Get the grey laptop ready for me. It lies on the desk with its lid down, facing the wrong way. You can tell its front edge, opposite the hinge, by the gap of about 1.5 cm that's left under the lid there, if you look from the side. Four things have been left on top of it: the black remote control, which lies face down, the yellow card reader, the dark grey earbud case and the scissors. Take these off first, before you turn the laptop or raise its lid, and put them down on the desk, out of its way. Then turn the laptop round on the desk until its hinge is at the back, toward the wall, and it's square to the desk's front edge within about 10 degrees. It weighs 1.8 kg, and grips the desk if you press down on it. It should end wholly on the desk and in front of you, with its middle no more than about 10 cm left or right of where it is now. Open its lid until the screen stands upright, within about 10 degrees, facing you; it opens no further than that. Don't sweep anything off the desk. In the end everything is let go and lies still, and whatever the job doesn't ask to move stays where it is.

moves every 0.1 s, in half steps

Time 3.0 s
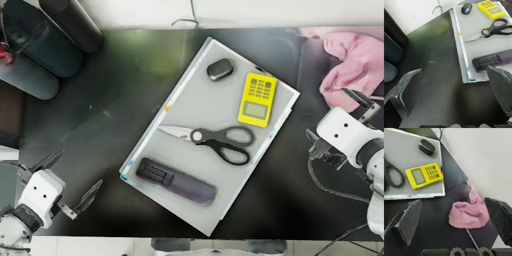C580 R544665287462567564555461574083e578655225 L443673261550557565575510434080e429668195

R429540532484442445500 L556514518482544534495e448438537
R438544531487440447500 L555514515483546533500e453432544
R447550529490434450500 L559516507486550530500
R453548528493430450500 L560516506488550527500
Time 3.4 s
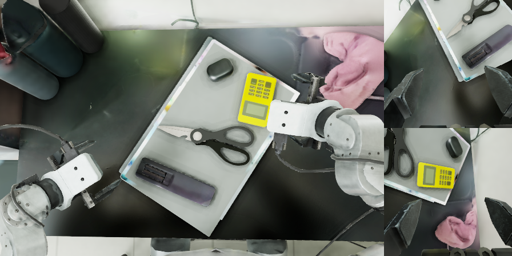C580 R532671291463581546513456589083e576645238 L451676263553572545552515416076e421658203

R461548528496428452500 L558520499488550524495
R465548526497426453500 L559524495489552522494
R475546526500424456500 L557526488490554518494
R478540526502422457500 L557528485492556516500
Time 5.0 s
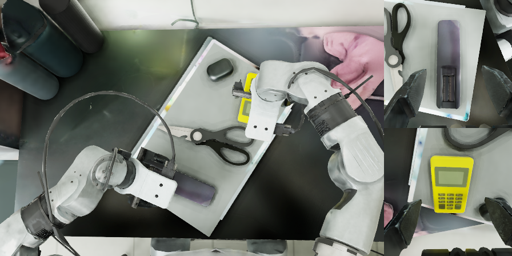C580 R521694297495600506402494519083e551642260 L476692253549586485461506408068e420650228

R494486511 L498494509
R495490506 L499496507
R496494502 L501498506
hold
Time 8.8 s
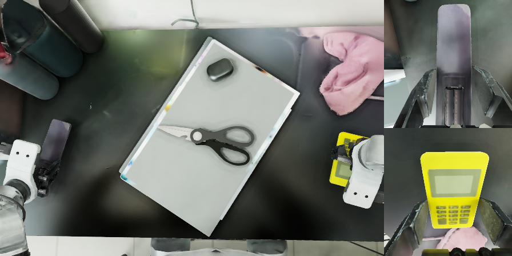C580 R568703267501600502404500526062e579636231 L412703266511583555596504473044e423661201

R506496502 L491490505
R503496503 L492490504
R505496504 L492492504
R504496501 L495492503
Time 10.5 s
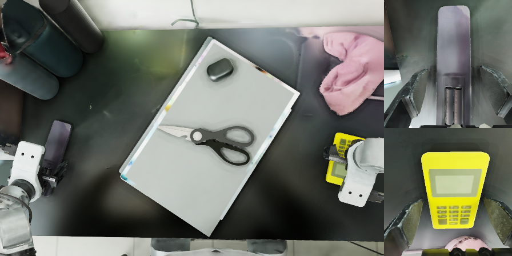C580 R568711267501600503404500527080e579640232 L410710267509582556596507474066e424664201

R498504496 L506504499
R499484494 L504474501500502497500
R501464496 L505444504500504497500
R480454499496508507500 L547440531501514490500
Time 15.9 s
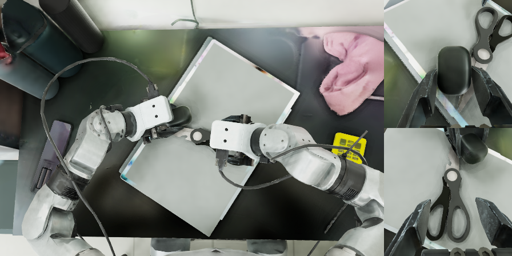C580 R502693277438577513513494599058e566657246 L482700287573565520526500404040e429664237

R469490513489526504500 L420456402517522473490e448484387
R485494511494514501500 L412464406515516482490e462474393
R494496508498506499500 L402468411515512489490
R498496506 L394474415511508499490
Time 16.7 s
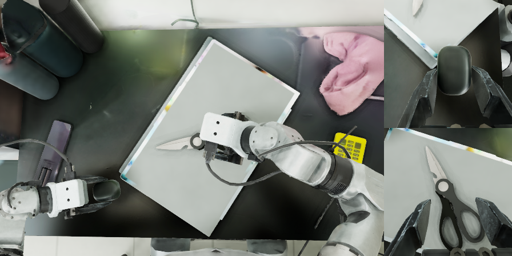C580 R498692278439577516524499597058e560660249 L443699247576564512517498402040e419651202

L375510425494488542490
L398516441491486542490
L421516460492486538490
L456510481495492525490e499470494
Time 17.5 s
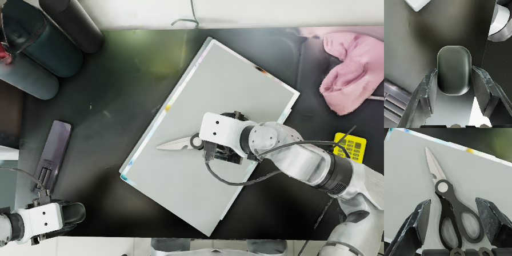C580 R498692278439577516524499597058e560660249 L426703237556582512524498403040e420644196

L497496497
L497498497
L496498502
hold
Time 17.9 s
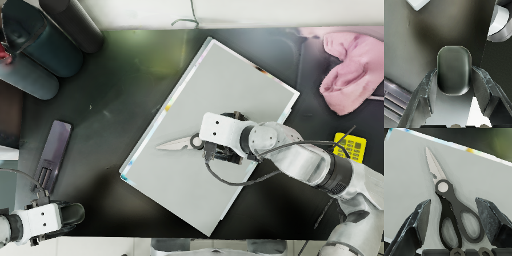C580 R498692278439577516524499597058e560660249 L426702237556582513525498403040e420644196

hold
hold
hold
R497510497502486501500 L501520498
R491520495503472500500 L500542500
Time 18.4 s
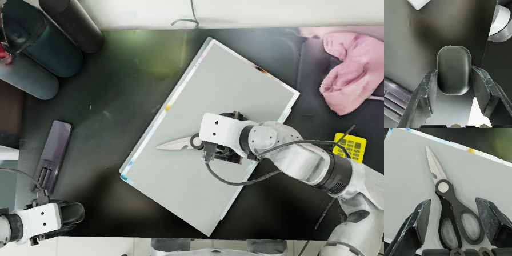C580 R497693278438577514520498598058e560659250 L426704237556582514525499403040e420645197

R488526495504452498500 L499554494
R488530493505440497500 L500552487
R489540494503452497500 L501534483
R487548494501470498500 L502518488
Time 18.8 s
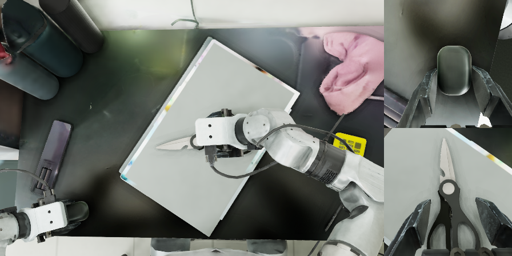C580 R494698278437578498491496599058e559657252 L425710237556582514526499403040e420650198

R485544496500488500500 L502508491497500500525
R488538498 L502506494497500500525
R496524499500500500487 L501504496500500500517
R497510500500500500487 L501504496
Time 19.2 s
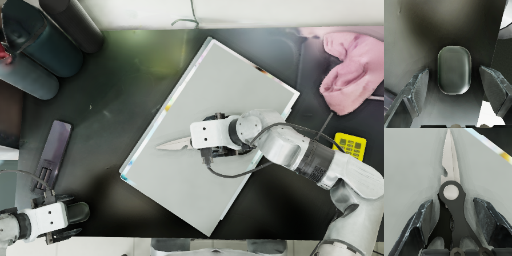C580 R492704277437578496487495599049e557660252 L426711237556582514526499403063e420649198

R501504498498500499466 L499484494
R501502496497500500472 L497464495
R501502496497500500483 L496434499
R501502496497500500483 L495416506e499436492
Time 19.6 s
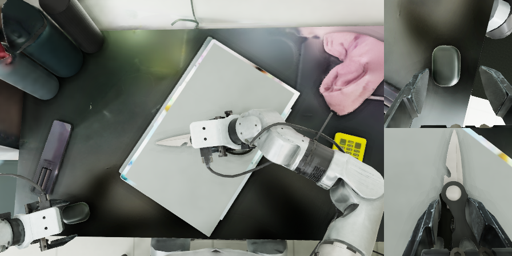C580 R492704278437578496487494599035e557660252 L425706234556582512526496403063e420645196

R507476495497504500483 L495422509e501444493
R511450493497510500490 L497434516508500499500
R552452497499538504490 L499460517508500499500
R590466502501564508490 L499480510
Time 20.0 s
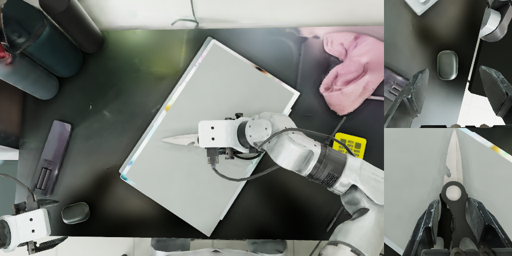C580 R496700277438578500496497600035e561658250 L424695235556582513525498403063e420637195

R628484500501576508490 L499492504
R633482499504572508490e578502381 L500496503
R636478502506568508490e564488376 Le498486509
R638474506509566505490 Le498484512
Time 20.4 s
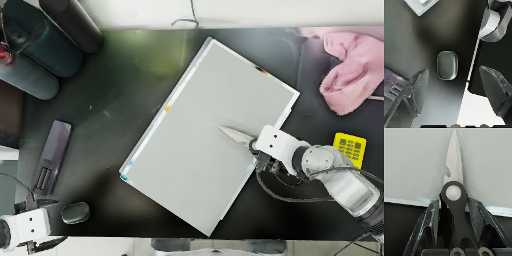C580 R523702273443579525543503590035e576659228 L424695235556582512525497403063e420637195

R643470507509564502490 L500496503
R640470504509564502490 L498496506
R643470500509566502490
R651472500508568499490
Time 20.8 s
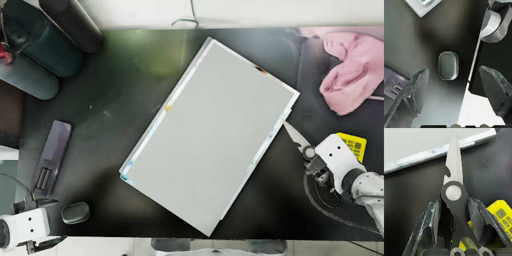C580 R553702268461580545580505560035e581651207 L424694235556582513526498403063e420635196

R654470496507570495490e491490430
R657472490505572494490e488502443
R661482475498576493490
R662490465495578493490 Le499488510
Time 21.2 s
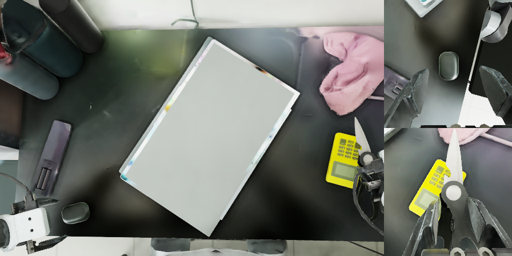C580 R580699264486581557598503520035e579650197 L424694235556582513526498403063e420635197

R628504468497556495490 Le499488510
R598518470497534497490
R555514481498514496490
R527508489498506496490
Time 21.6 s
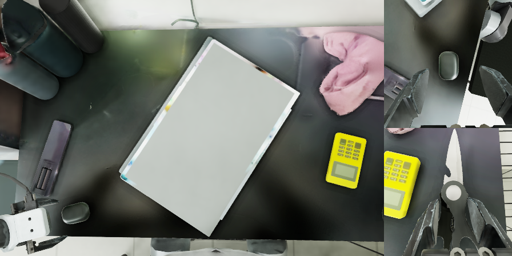C580 R594702260499582557600502499035e578651195 L424694235556582513526498403063e420634197

R508500496
R508500496
R507498498
R507496498
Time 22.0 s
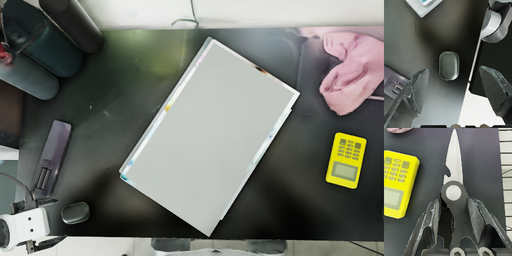C580 R595702260499582557600502499035e578651195 L424694235556582514526499403063e420634198

R506498499
R504496501
R504496501
hold
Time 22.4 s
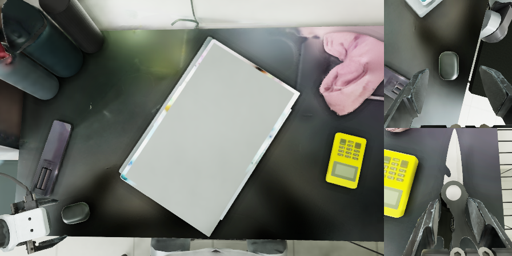C580 R595702259500582557600501498035e578651195 L424694235556582513526498403063e420634198

hold
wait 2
R500522500 L505500509507506501500
R500544500 L512502520516512503500
R498554499 L520508532532526506500
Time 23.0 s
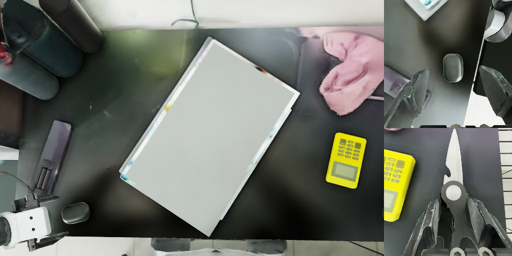C580 R596705260500582558600501499035e578652195 L425694238556581517522506403063e420635198

R498552493 L528512541544536510500
R497532495 L534516547548544511500
R495518496 L538520545548548511500
R494508498499500502522 L543524546545550511505
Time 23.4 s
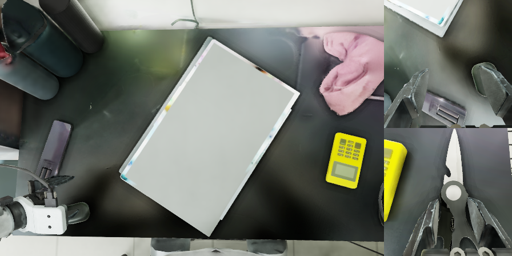C580 R596710259501582557600500498038e577655196 L430696249556577529496538408064e419641201

R493506499500500503522 L545526543544552513505
R493504499500500503516 L549526541540554515506
R493504499 L550526539536556517500
R493470502 L555522540530560520506
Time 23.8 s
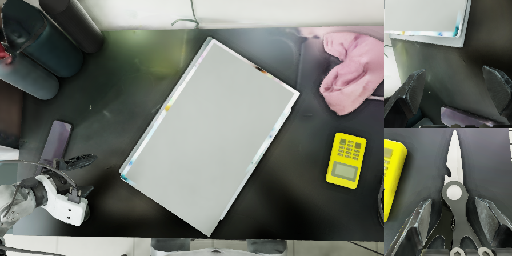C580 R596710259501582557600500498056e577655196 L439698261561573533465561429071e419651209

R493438505 L556520539526560522505
R437444523502500501494 L560514534521564525507
R381470539502500501494 L561512533515564528505
R338490542510504513489 L559506526507566532505
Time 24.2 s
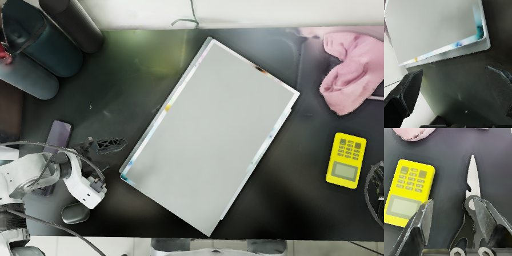C580 R587702264501581558600500497051e577654196 L449699269562575523438565455078e420657220

R334498531513510521492e446606518 L557502519500564534500
R330502523515516528489e427614522 L549500507491558536500
R329496524513516529492 L545496499485552534500
R329494521506516531495 L535496493479548535500
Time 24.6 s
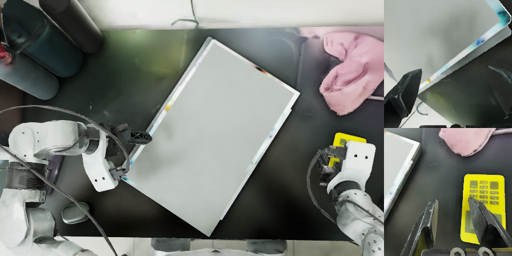C580 R559702271497574567598516486038e565674200 L458697274550587502415549483081e424654236

R323492522502514533500 L530496489476544535500
R351498517494512532500 L516502487477534530500
R379502511489510529500 L506506489481526526500
R428504502490504518500 L499504494490514515500
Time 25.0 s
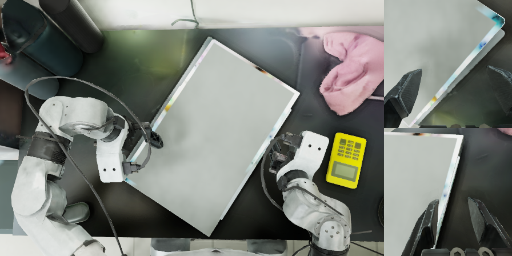C580 R533701276492574567590534473037e549685209 L462697272530593479405531499081e431650248

R459504497495498509500 L500496500496506507500e507480511
R478500495499494502500 L499492504e501482506
R480498496500494503500 L498492506
R480496496500494503500 L498494506
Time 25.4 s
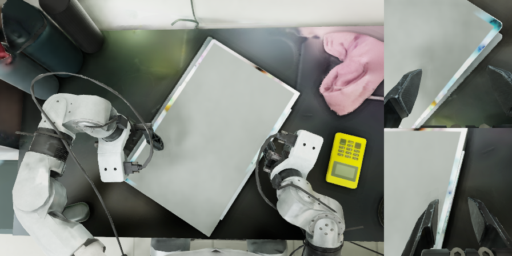C580 R532702275492575566589535471037e547685209 L462697271529593477404529499081e432649249

R478496498500494503500 L499492507506502502500
R483496499500494503500 L499494507506502502500
R490496499 L501496506
R496496499 L503496505
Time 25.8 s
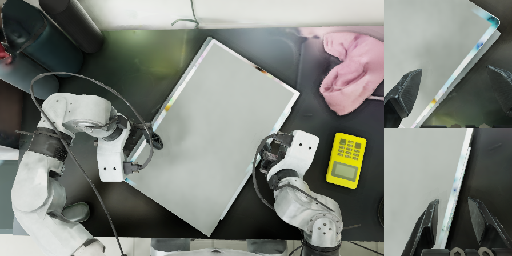C580 R530702275489575565589536473037e547685210 L462697272527594478404528500081e432648249

R497498500 L503496503
hold
hold
hold
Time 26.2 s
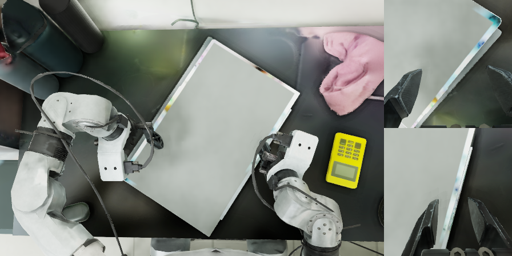C580 R529701275489575566589536474037e547685210 L462697272527594479404528501081e432648249

hold
R501516498497500500500 L502518501
R501530498493498502500 L504536501
R496534499493500502500 L508540496
R490530502493500502500 L512532495
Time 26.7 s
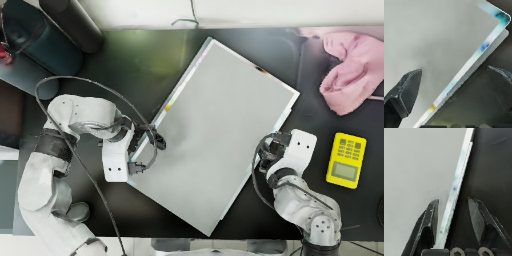C580 R529705275488576564590536474037e547685209 L463702272528594479404528500081e433652249

R488520505 L515518492
R485512508 L518510491
R484506510 L516506490e496492499
R485506508 L515504489e496490499
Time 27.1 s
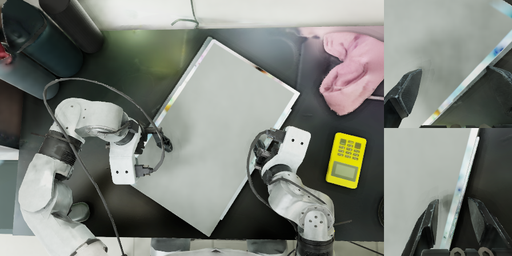C580 R527707277488577563590536474037e545686211 L466703271528594480404529500081e432653248

R485502508500498503500 L506508484497502500500
R485498508502496504500 L504508483496504499500
R478492511506494505500 L504508477493506496500
R473488514509490508500 L503508471489510494500
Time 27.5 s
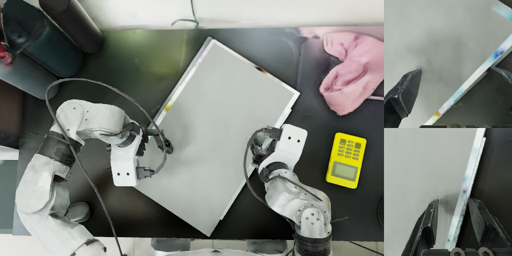C580 R526707278488576563590535475037e545686212 L466703270528594480404528501081e432652248

R464482522512484510500 L505506460486510491500
R451476527514480514500 L507504454485510487500
R439472535519474518500 L512502451477500486500
R430468541522470518500 L519500449473490485500
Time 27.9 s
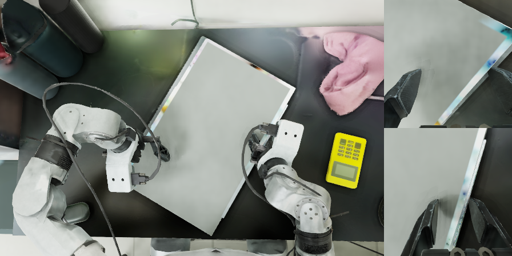C580 R524707281485575565592534482037e546686214 L464704265528592474404529500083e430652246

R424468541522466518500 L526496446469482484500
R424468541522466518500 L534492450468478482500
R424470538519466518500 L543488455471480479500
R422470537517466520500 L547486459472480477500
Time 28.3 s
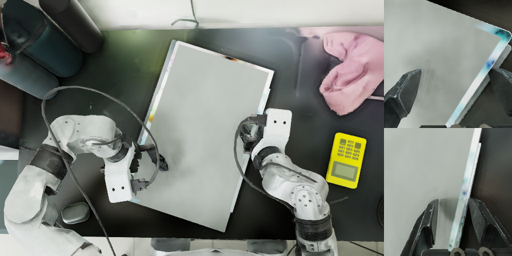C580 R519707287476570567594535497038e547685220 L464704258533587464406529483083e427651243

R422472534515466520500 L554484459475480477500
R419474529513464521500 L556482461476480475500
R419476526512462520500 L559480463479480475500
R416476523509462520500 L562480466481480473500
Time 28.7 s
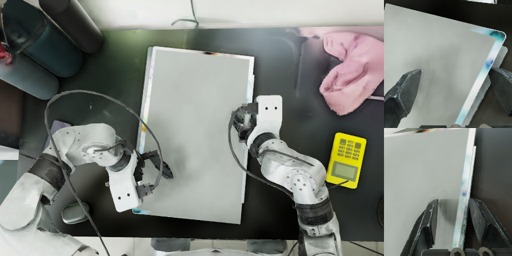C580 R514707294467567566593535511038e549683227 L468704252541582460410529469083e425650240

R414476519507462519500 L564480470483480473500
R412478518506462521500 L566480474483480473500
R410478514506460521500 L569478477485478474500
R411480510503460521500 L572476479486476473500
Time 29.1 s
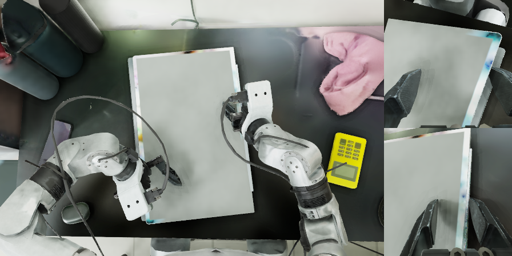C580 R510707299459566564591535522038e549680233 L472703248547577458414530458083e424650238

R408480504502458523500 L573476480488474474500
R409482500501458521500 L574476483488474474500
R407484496499458520500 L574478489491474477500
R408484491497456519500 L573478493491474477500
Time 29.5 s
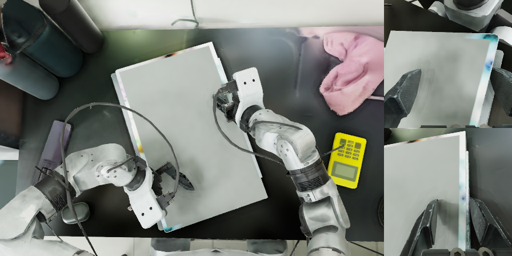C580 R504707304450564558587535536038e549677240 L480703244556572460422531446083e423650236

R408486486496456520500 L573478496492472478500
R410490480495456519500 L575480497492472478500
R410490474495456519500 L577480501494470479500
R411492470493454518500 L576480503495470481500
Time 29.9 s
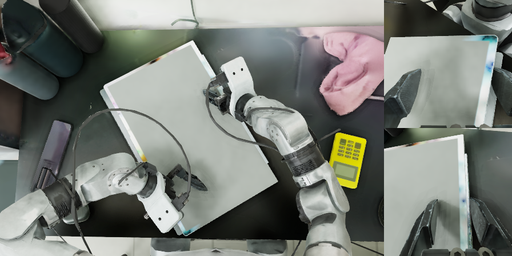C580 R499707308441563551580534550038e547672247 L489703243565569467433531432083e423652235

R410494464490454518500 L576480506498468480500e507530498
R500500500500500500500 L500500500500500500500
R500500500500500500500 L500500500500500500500
R496492486 L503498500
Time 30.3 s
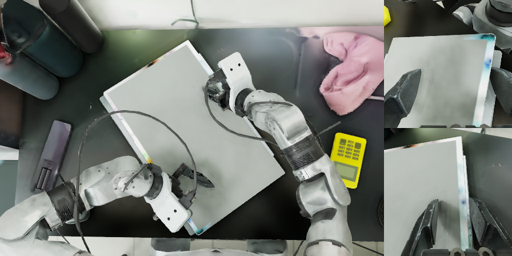C580 R498707309440563549578532554037e547670249 L492702244568568472438532428083e423654235

R505494491 L509502495
R499494494 L509498495
R497494497 L509498495
R495496496 L508498494
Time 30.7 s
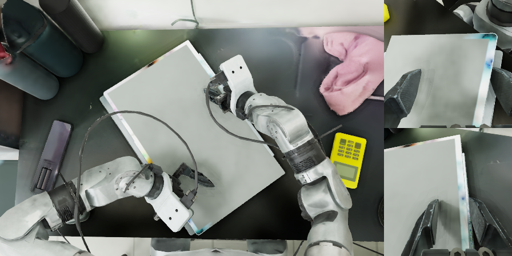C580 R498707308440564549578532554037e548670248 L492703244568568472439531427083e423654235

R497496497 L508498494
R495494496 L508496494
R496496499 L507496495
R496496499 L507496495
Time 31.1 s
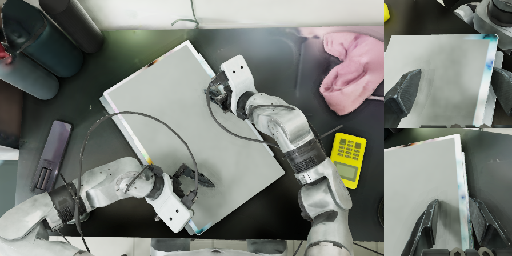C580 R499707308440564549578533553037e548670248 L492703243568568472439531427083e424654235

R496496499 L507496495
R494496501 L505496497
R499496502495500509500 L499490494501506498500
R503496503491500514500 L495484493503510500500
